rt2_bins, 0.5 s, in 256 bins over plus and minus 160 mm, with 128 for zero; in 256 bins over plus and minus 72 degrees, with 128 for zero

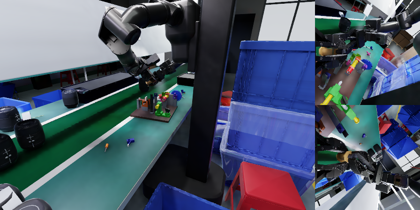R 197 47 246, 9 99 -14, 57 7 82, 28. L 163 45 271, -5 -85 -53, -65 43 -62, 16. Camera -341 1039 533, 40 -83 -38, -90 -43 0

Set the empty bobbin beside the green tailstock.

0 128 128 128 127 129 128 203 127 128 128 128 128 128 255
